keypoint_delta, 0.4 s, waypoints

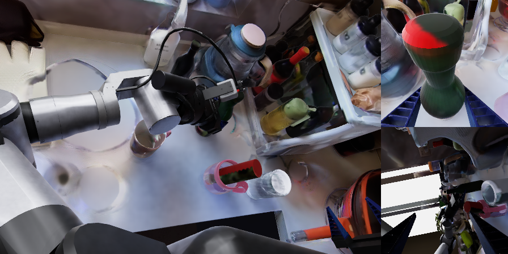R 570 451 56, -44 6 90, -11 99 -12, 96. L 323 585 318, 85 46 28, 31 1 -95, 65. Camera 709, 33 86 38, 93 -36 0

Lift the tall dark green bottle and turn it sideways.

R500500500501496501500504500 L500500500488500539513500462
